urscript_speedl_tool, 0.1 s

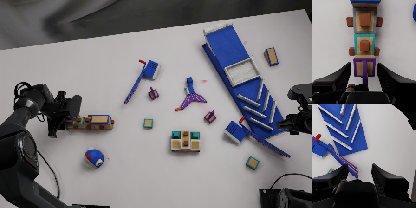R 337 703 234, 2 99 17, 100 -3 7, 48. L -405 799 314, -1 100 0, -6 0 -100, 52. Camera 843, -9 91 41, 99 10 0

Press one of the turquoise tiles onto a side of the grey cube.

speedl(in_tool([0.000, 0.000, 0.000, 0.00, 0.00, 0.00]), a=5) # right
rq_move(133) # right
speedl(in_tool([0.000, 0.001, -0.003, 0.00, 0.00, 0.00]), a=5) # left
rq_move(118) # left
